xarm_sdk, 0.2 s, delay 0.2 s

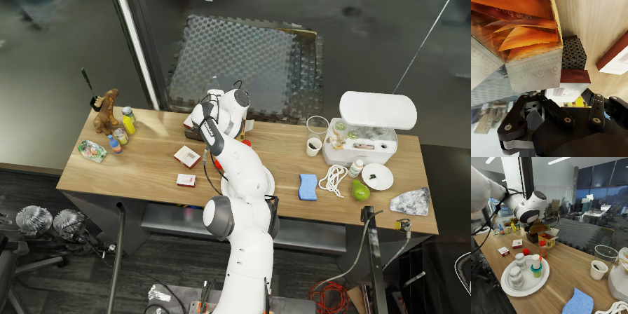R 832 279 80, 20 58 -79, -94 35 2, 68. Camera 5 -3 1198, 52 7 -85, 14 -99 0
arm.set_servo_cartesian([831.8, 278.8, 80.0, 178.6, 38.0, -111.2])
arm.set_gripper_position(700)

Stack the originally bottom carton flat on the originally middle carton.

arm.set_servo_cartesian([840.3, 284.4, 82.6, 179.9, 40.7, -110.4])
arm.set_gripper_position(653)
